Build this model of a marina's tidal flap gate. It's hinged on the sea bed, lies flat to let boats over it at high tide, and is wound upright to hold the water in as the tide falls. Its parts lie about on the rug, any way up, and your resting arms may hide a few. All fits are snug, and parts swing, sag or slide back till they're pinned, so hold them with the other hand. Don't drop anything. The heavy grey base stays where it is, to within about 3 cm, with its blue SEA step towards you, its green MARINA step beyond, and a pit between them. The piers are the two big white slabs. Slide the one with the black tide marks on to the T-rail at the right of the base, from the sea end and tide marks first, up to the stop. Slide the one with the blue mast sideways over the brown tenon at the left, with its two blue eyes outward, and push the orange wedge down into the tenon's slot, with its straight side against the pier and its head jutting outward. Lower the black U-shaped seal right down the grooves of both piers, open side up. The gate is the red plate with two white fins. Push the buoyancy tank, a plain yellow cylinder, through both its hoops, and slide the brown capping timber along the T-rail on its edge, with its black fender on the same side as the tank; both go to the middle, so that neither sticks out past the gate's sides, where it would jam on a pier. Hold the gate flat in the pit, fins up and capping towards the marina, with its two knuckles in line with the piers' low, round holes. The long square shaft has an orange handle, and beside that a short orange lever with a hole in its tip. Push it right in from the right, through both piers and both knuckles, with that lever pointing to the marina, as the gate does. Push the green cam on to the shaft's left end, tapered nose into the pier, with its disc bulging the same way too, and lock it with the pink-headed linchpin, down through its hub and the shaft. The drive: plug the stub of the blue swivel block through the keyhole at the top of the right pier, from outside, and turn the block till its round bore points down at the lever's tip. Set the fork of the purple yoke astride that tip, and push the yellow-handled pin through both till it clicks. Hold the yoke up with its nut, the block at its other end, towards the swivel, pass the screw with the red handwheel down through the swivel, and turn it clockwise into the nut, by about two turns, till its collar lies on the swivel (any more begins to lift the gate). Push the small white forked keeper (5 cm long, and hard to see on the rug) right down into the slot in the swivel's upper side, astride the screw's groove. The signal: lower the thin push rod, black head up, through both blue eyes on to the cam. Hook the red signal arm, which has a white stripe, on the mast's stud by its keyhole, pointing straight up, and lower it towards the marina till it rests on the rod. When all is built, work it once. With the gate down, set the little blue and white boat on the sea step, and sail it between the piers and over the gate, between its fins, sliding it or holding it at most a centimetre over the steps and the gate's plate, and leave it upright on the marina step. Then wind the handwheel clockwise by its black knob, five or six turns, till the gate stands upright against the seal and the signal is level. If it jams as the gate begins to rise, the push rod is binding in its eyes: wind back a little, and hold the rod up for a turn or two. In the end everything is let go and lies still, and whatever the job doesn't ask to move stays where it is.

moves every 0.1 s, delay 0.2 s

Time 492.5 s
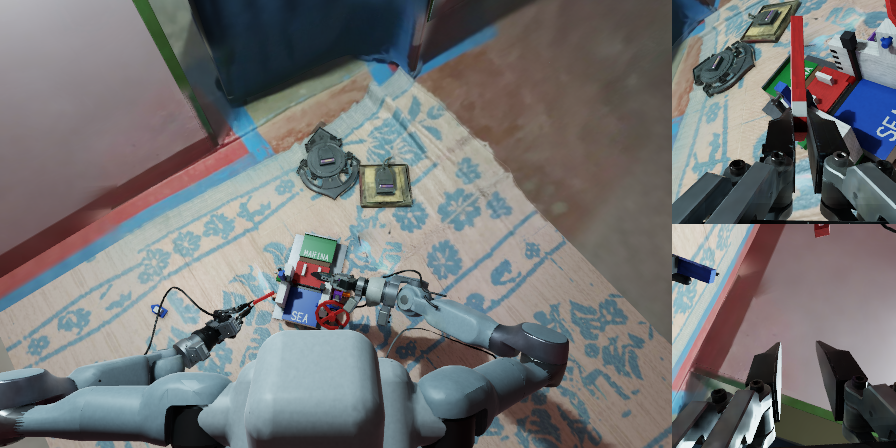C570 R483811328405510528480408467025e615751262 L438819307561549562538551423008e354703239

L500499497509509514492
L501499497509509513492
L499500498509508513492
L500499498508508513492
L500499498508509513492
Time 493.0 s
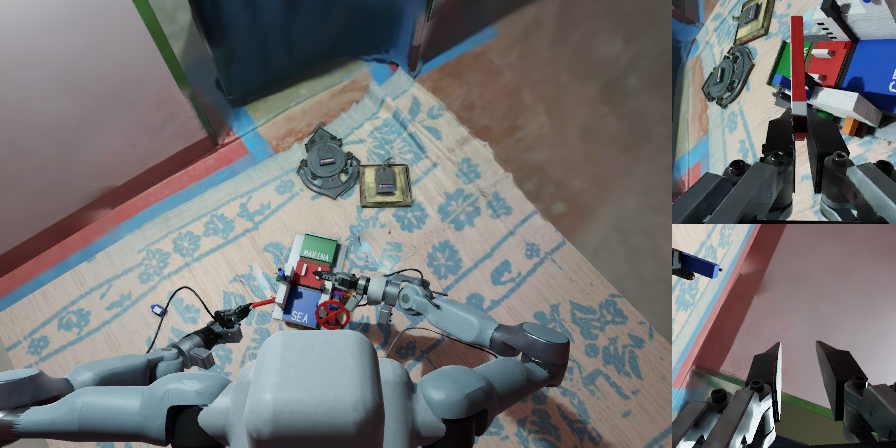C570 R483811327405510528480408467025e615751262 L436820305557555561509569428008e354700239

L501499501508509514492
L501501503507508514492
L504499506507508514492
L504499507508509514492
L505498509508509513492
